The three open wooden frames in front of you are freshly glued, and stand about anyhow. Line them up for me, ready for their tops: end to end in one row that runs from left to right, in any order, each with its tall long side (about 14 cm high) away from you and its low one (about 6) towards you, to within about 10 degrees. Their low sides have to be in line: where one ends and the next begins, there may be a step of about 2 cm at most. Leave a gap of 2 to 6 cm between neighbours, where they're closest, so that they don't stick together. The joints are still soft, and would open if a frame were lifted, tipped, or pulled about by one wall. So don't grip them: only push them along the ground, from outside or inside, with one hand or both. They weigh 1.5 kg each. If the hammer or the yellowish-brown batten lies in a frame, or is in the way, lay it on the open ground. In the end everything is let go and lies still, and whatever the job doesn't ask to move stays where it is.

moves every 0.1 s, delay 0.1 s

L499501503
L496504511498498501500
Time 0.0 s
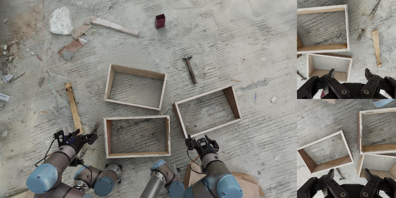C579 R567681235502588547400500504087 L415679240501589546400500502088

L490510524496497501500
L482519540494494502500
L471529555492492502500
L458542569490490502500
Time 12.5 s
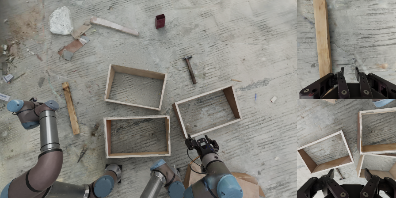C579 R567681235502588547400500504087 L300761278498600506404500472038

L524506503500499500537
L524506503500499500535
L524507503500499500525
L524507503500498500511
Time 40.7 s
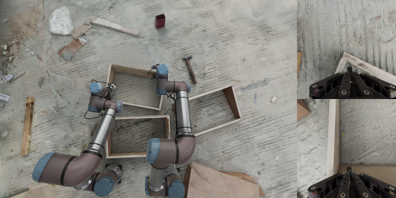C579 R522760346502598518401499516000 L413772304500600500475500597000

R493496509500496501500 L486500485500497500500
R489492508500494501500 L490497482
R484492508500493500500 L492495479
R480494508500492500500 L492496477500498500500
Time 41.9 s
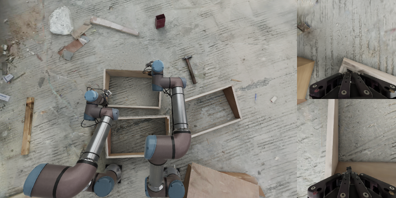C579 R511758352499598519400498501000 L407773290500600499470501595000

R500500500500500500500 L500500500500500500500
R500500500 L500500500
R504501499 L502500503
R504501498 L502500503
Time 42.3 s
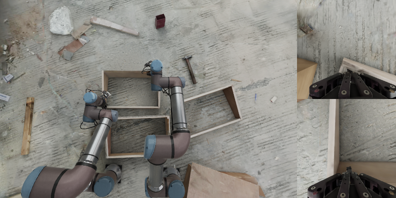C579 R510758352498598519400498499000 L405773288500600499469501595000

R504500499 L501500502
R502499499
R502498500
R501498500
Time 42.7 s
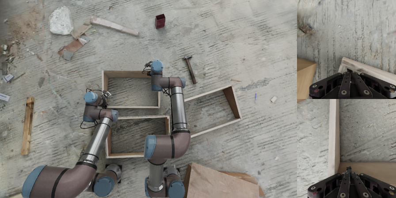C579 R510758352498598518400498500000 L406773288500600499469501595000

R501499500
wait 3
R499506500 L500499501
R498512501500499500500 L500499502500499500500
R493509503500497500500 L499499499
R489507504500496500500 L497499495500498500500
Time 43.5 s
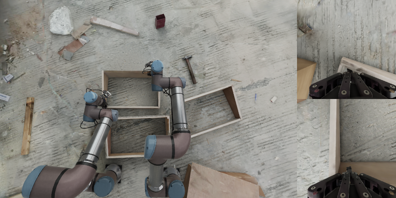C579 R511758352498598519400498500000 L406772289500600499469501595000

R485502504500495500500 L496500492
R481495505500495501500 L494500489500498500500
R479494505500495501500 L492499488501497500500
R476495506501495501500 L490499487501497500500
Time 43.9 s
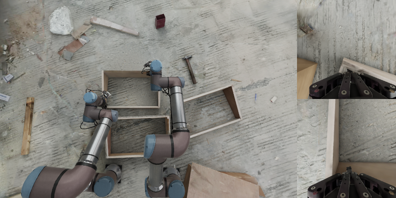C579 R508759353498598519400498497000 L405772288500600499468501595000

R475496506501494500500 L488499486500497500500
R475498506501494500500 L488499486500497500500
R474499506501494500500 L487499487500497500500
R474499506501495500500 L486499488500497500500
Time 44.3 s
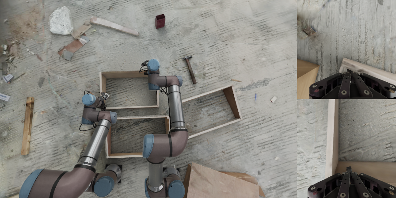C579 R503757354497598519400498493000 L403772285500600500466500594000

R474499506501495500500 L485499489500496500500
R474499506501496501500 L485499490500496500500
R474500506501496501500 L484499491500496500500
R474500506502496501500 L483499493500496500500
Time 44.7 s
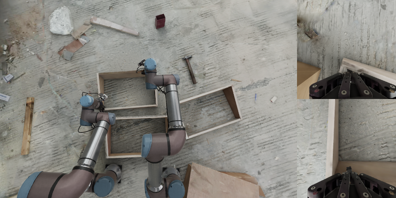C579 R497756356496598520401498489000 L400772282500600500464500593000

R474500506502496501500 L482499494500496500500
R474500506502497501500 L482499494500496500500
R473499506502497501500 L481499494500496500500
R474499506502497501500 L481499494500496500500
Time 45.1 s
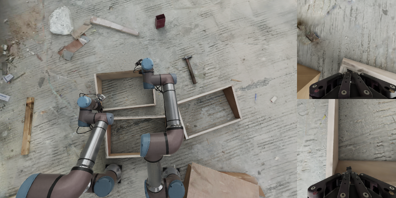C579 R492756357495598521401498486000 L397772281500600500462500592000

R473500505502497501500 L481499494500496500500
R473500505502497501500 L480499495500496500500
R473499504502497501500 L480499495500496500500
R473499504502498501500 L480499496500496500500
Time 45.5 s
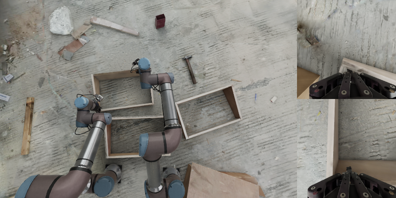C579 R485755358493597523401497484000 L392772280500600500458500591000

R473499504502498501500 L480499496500496500500
R473500504503498501500 L480499496500496500500
R473500504503498501500 L480499496500496500500
R473500504503497501500 L480500496500496500500
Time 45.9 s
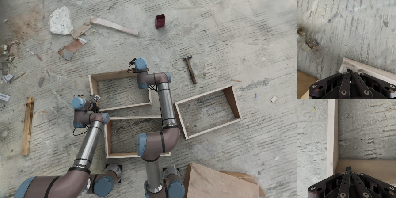C579 R480755359492597525402497482000 L388772279501600500455500590000

R474500504502498501500 L479500496500496501500
R474500503502498501500 L479500496500496501500
R473500503502498501500 L478500495500496501500
R473500502502498501500 L478500495499496500500
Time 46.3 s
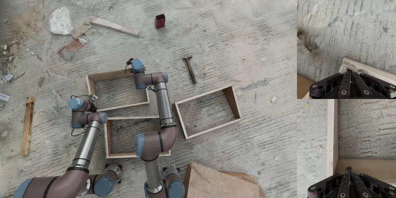C579 R474754360491596526402496481000 L384772279500600500453500588000

R473500502502498501500 L478500495499496500500
R473500501502498501500 L478500495499495500500
R473500501503498502500 L479500495500495500500
R473500501503498502500 L479500495500495500500
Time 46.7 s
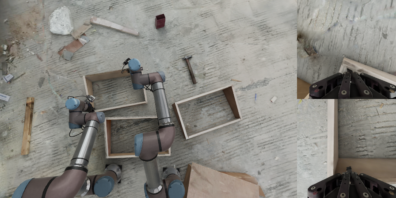C579 R468754360490595528402496479000 L378771278500600500450500587000

R473500501503498502500 L479500494500495500500
R473500500502498502500 L478500494500496500500
R473501500502498501500 L478500493500496500500
R473501499 L478500493500496500500
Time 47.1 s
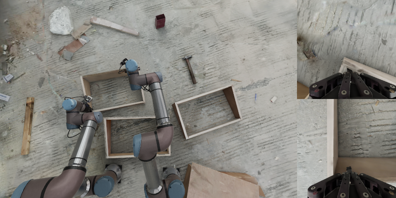C579 R463753361488595530403495478000 L374771277500600500447500585000

R473501499502498501500 L478500493500496500500
R473501498 L478499493500495500500
R473501498502498502500 L477499493500495500500
R473501498502498502500 L478499493500495500500
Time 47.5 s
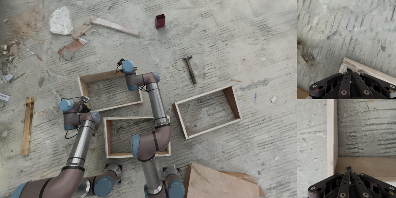C579 R456753360487594531403495476000 L369771275500600500444500583000

R473501498502498502500 L477499494500495500500
R473501497 L476500494500495500500
R473501497 L475500494500495500500
R473501496501499502500 L475500494500495500500
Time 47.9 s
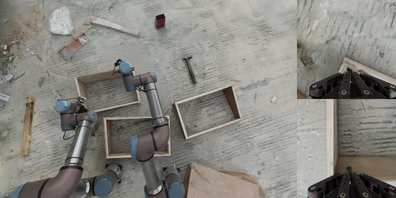C579 R450752360485593533403494475000 L364771274501600500441500581000

R473501496 L475500494499495500500
R474502496501500502500 L475500494499495500500
R474502496 L475500494499495501500
R474502495501500502500 L474500495500496501500
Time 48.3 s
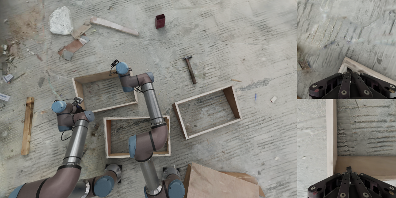C579 R444752359484593533404493474000 L358771273501600500438500578000

R475502495 L474499496500496501500
R475502495501500502500 L473499496500496500500
R476502495 L473499496500495500500
R476502494501501502500 L473499496500495500500
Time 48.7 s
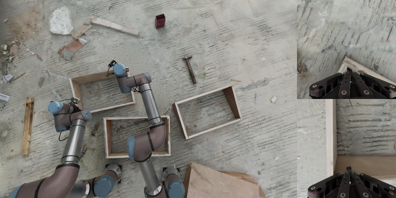C579 R438752358483592534404492474000 L352771272500600500435500576000

R476502494 L474500496500495500500
R477502494501501502500 L474500497500495500500
R477502494501501502500 L474500497500496500500
R478502494 L475500498500496500500
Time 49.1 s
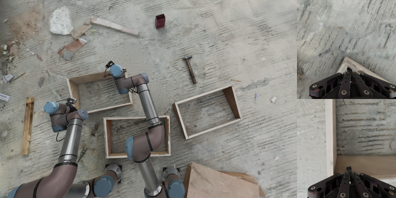C579 R433752356482592535404490475000 L346771272500600500432500574000

R480502495500501502500 L476500498500496500500
R482502495 L478500498500497500500
R483502496500501502500 L479500498500497500500
R485503496 L481500498
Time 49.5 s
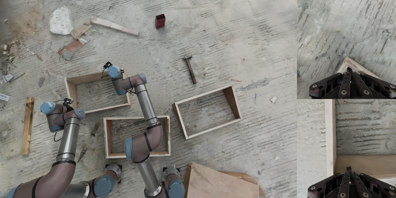C579 R429752355481591536404489476000 L341771271500600500430500572000

R486503496 L483500499500497500500
R489503497 L487500499
R491502495 L491499501
R492501494499501501500 L494498503
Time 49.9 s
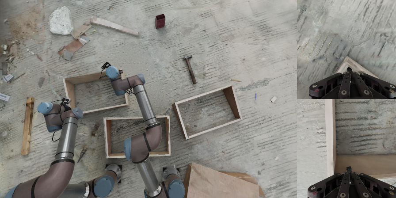C579 R426752354480591536404488476000 L337770271501600500429500570000

R494501494 L496498504
R496500494 L499498505500500500500
R497498494 L501498505500501500500
R498498495 L503498505
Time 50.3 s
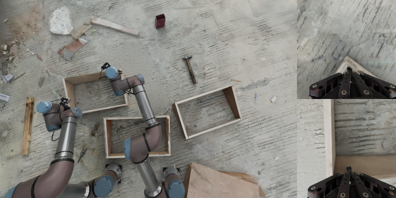C579 R425752353480591536403487477000 L336770272501600500428500570000

R499499495499499500500 L504498505
R499499496 L505499505500502500500
R499499496 L504499504
R499499496 L504499504
